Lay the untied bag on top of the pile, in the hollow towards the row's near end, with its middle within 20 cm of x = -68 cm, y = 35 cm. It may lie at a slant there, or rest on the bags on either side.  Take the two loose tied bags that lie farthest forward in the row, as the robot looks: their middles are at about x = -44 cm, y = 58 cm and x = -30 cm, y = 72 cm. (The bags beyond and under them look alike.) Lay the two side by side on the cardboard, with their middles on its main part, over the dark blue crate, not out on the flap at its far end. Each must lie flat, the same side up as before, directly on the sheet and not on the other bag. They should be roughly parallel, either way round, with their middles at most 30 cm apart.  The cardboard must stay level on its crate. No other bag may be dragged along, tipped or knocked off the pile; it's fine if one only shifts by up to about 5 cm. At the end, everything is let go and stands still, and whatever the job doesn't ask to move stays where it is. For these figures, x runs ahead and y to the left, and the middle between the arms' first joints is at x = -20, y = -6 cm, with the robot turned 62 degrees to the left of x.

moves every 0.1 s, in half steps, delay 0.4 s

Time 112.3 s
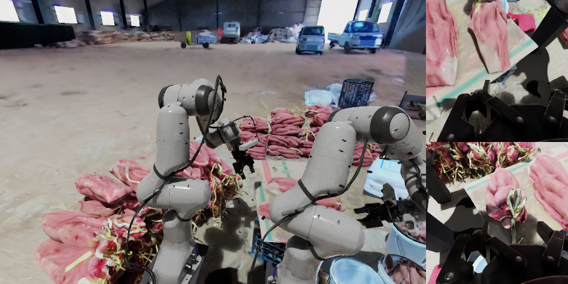C527 R652680421433560543560509580089e611558396 L550674487540581456432493427089e476549433

hold
hold
hold
hold
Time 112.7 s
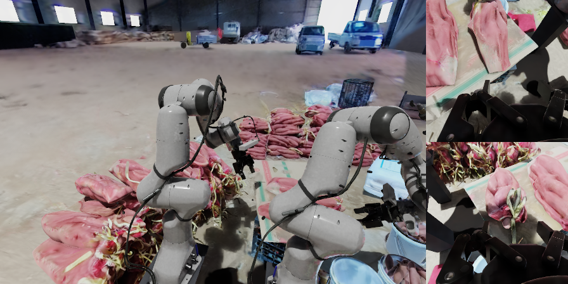C527 R652680421433560543560509580089e611558396 L550674487540581456432493427089e476549433

hold
hold
hold
hold
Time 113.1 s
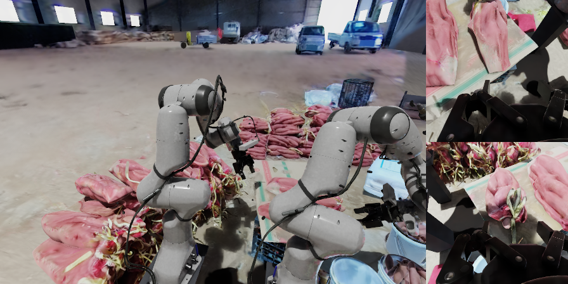C527 R652680421433560543560509580089e611558396 L550674487540581456432493427089e476549433

done
